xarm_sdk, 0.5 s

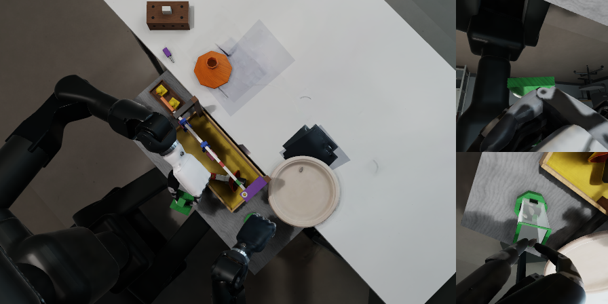R 435 -208 48, 16 -18 -97, 79 61 2, 8, tips -9 91 177, -14 122 186, -23 87 125, -40 84 125, -57 84 116. L 316 -23 167, -71 -37 -60, 45 -89 2, 16, tips 21 100 168, 22 143 173, 26 104 118, 46 107 114, 62 108 107. Camera 437 -63 1102, 6 8 -100, 80 -61 0
right.set_servo_cartesian([435.3, -208.1, 47.7, 178.7, 14.0, 127.1])
right.set_gripper_position(73)
right.move_thumb(-9.0, 91.2, 176.5)
right.move_index(-14.4, 122.5, 186.1)
right.move_middle(-22.6, 86.9, 125.2)
right.move_ring(-39.7, 83.9, 125.0)
right.move_little(-57.3, 83.7, 116.4)
left.set_servo_cartesian([316.3, -23.3, 167.3, 178.4, 53.0, 25.3])
left.set_gripper_position(144)
left.move_thumb(21.2, 100.1, 168.4)
left.move_index(22.4, 143.4, 173.4)
left.move_middle(25.8, 104.4, 118.1)
left.move_ring(46.3, 106.8, 113.8)
left.move_little(61.7, 108.2, 107.3)

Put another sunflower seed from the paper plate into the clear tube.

right.set_servo_cartesian([434.8, -207.7, 47.4, 178.9, 14.1, 127.4])
right.set_gripper_position(127)
right.move_thumb(-9.1, 91.0, 176.6)
right.move_index(-14.5, 122.8, 186.2)
left.set_servo_cartesian([316.3, -23.3, 167.2, 178.5, 53.0, 25.3])
left.set_gripper_position(0)
left.move_thumb(21.4, 99.6, 168.5)
left.move_index(22.4, 142.8, 173.2)
